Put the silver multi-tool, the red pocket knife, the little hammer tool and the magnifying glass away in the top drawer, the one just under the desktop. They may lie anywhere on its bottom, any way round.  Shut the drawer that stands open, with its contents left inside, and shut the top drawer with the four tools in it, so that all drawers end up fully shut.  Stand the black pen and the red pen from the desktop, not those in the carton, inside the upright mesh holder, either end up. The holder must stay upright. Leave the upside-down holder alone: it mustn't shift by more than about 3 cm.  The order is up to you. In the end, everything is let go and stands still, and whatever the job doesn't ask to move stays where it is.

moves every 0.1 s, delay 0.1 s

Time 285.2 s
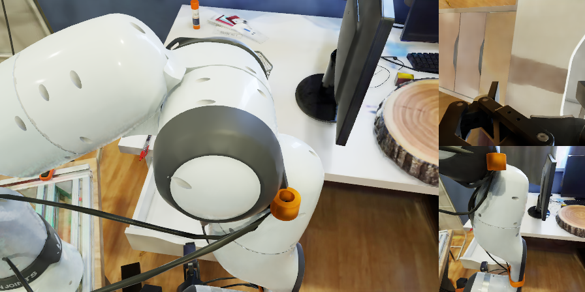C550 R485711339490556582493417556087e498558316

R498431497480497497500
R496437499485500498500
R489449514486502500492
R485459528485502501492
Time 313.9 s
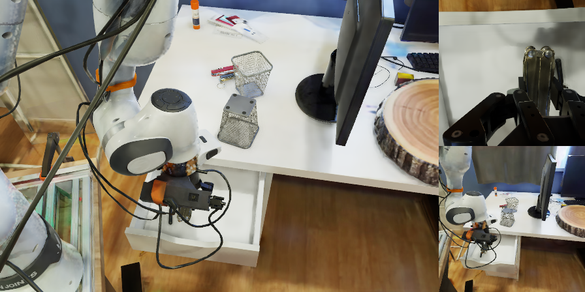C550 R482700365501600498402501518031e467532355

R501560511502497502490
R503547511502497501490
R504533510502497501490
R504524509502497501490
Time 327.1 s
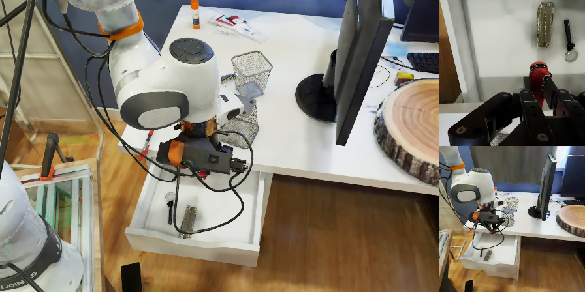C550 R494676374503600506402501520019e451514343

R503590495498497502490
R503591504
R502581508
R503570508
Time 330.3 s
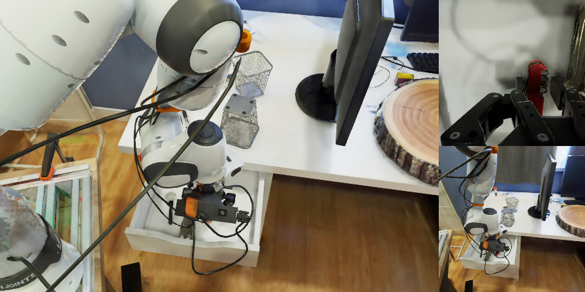C550 R495722374500600506401500516036e485555354

R499499497
R499498498
R498498499
R498498499
R498498499
R498498499
R499498499
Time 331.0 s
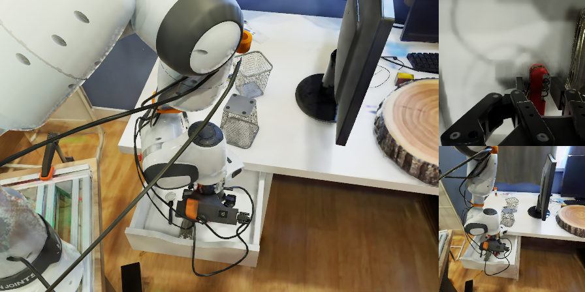C550 R495722373501600505401500516036e486556354

hold
hold
hold
hold
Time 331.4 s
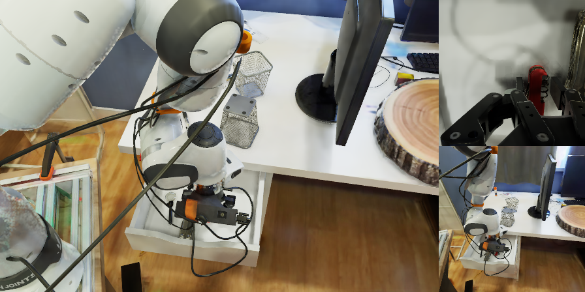C550 R495722373501600505401500516036e485555354

R499488499
R499478498
R498455494
R497436491
R493417495500502500500
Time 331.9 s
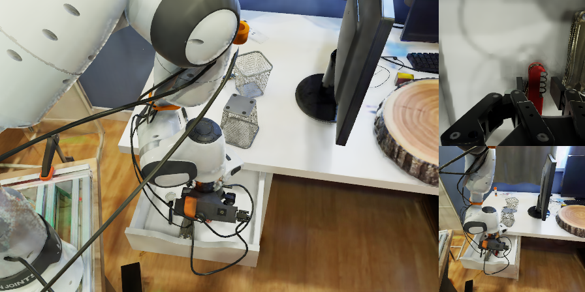C550 R496717373502600505401501516036e483550353

R489406499500504501500
R483407515502508500500
R478412529503512498500
R473429550505517496500
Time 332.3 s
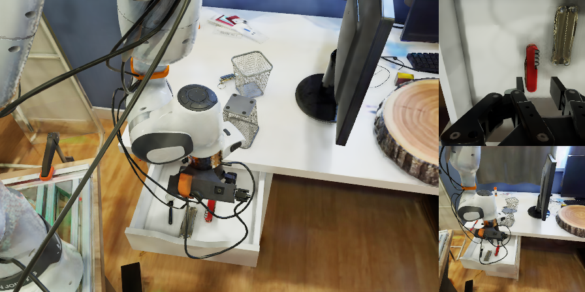C550 R496694375505600506402504521036e469530350

R470444565507520495500
R470461578508523495500
R474474581509524495500
R485486560506518497500
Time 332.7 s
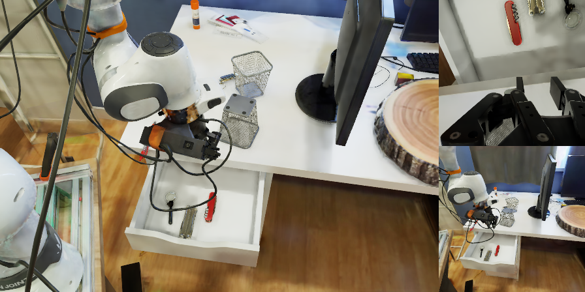C550 R489677394515598511409510540036e445518354

R492490565507518496500
R499493571507521495500
R505494584509524494500
R506494594510524493500
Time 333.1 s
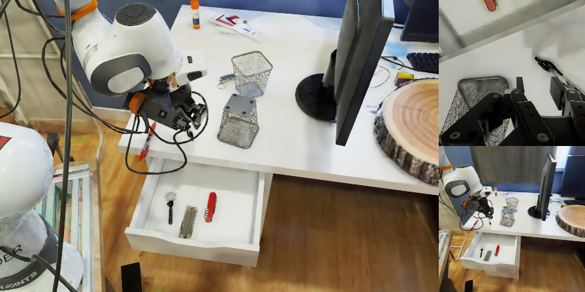C550 R485670413523596516420510559036e428519362

R511495599511524492500
R517497599511524492500
R524501598511524491500
R528505597511523491500
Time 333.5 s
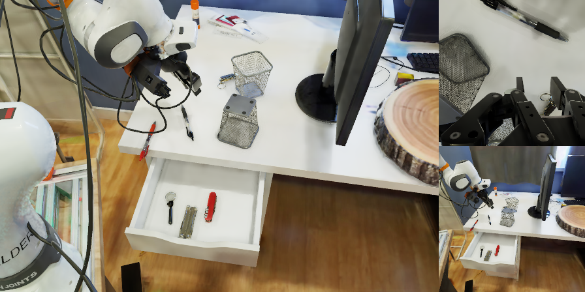C550 R486665440534592521438505578036e410529371

R531516588509519492500
R531526579508516492500
R531540558504510495500
R531550541501506497500
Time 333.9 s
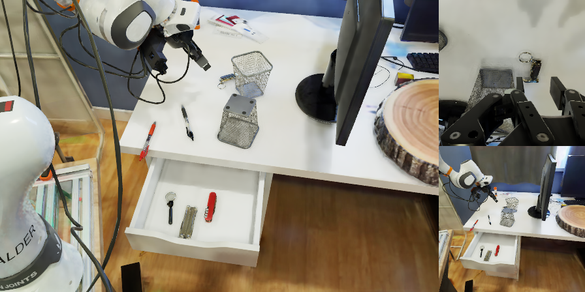C550 R494664463546586523456500590036e400546381

R527550527
R522546519
R512536514
R504527511499499503500
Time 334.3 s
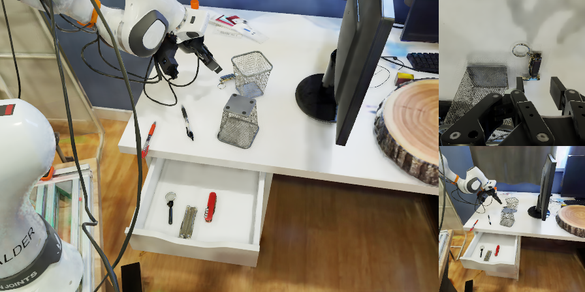C550 R502673470551583521460501592036e402560387

R499520508499499504500
R496517506499499504500
R496517505499499504500
R497517503499499504500
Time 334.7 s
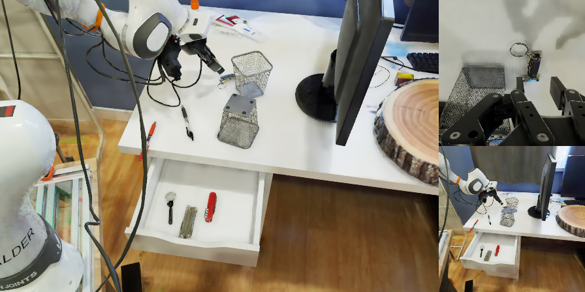C550 R503674471551583522460501591036e403563388

R497518503499499504500
R497518502499499504500
R497518502498499504500
R498517502498499504500
R498517502498499504500
R498517502498499504500
R498517502498499504500
R498517502498499504500
R499515503499499503500
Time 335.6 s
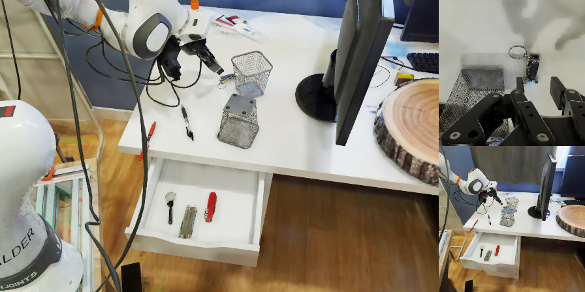C550 R502675472550584522460500592036e403563389

R500511502
R500506502
R499503501
R499501501
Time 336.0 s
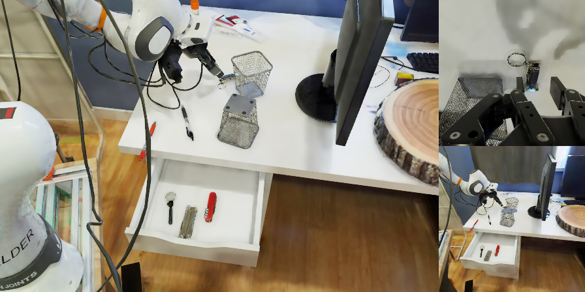C550 R503678472549585521460500592036e405565389

hold
hold
hold
R504509503
R509517506
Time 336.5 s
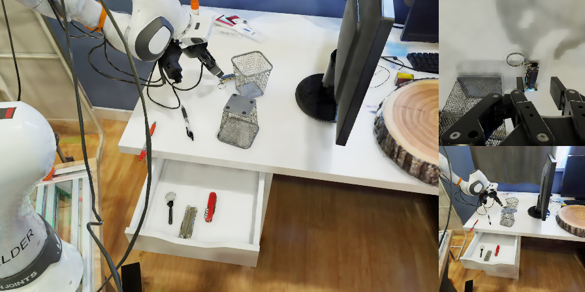C550 R503678472549585522460500591036e405565390

R514522508
R516524508499499500500
R513520507
R508516507
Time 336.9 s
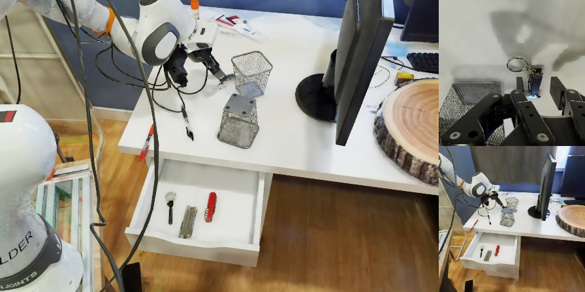C550 R506684473548585521459500591036e409569391

R504512506
R501510505
R500507504500499500464
R500504502500499500464
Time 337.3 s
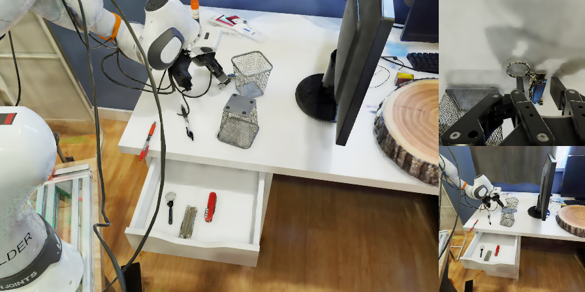C550 R508687474548585521459500591035e411573392

R500503501500500500466
R500503499499500500476
R499503499499500500485
R499503499499500500488
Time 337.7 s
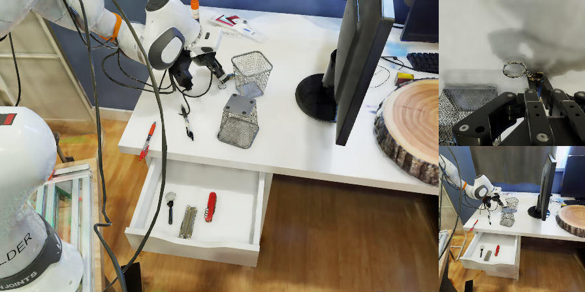C550 R508687475548585522459500591011e412573392

R499503499499500500488
R499503499499500500488
R499503499
R499503499
R499503499
R499503499
R499503499
R499503499
R499503499
R499503499
R499503499
R499503499
R499503499
R499503499
R499503499
R499503499
R499503499
R499503499
R499503499
R492497497
R485491495
R468477489
